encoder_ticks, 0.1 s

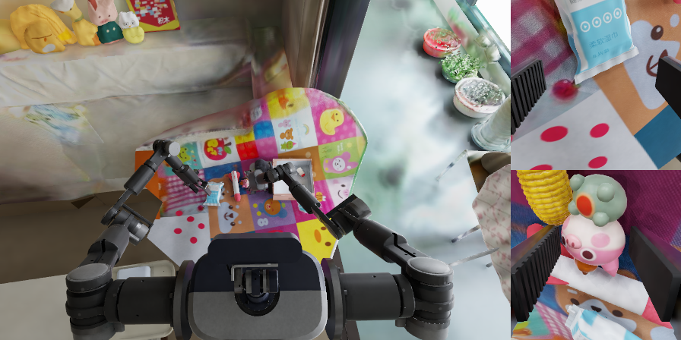R joints -51 103 58 -36 22 48 100, 606 61 26, 34 36 -87, -89 -18 -43, 49. L joints -128 -78 132 -62 -57 86 -4, 534 255 85, -18 -38 -91, -36 -83 42, 73. Camera -98 -9 1417, 49 1 -87, -1 -100 -2
1469,3222,2702,1634,2300,2592,3183,49,588,1155,3546,1342,1402,3032,2002,73

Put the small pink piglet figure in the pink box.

1469,3220,2701,1632,2299,2594,3184,41,588,1155,3546,1342,1402,3032,2002,74
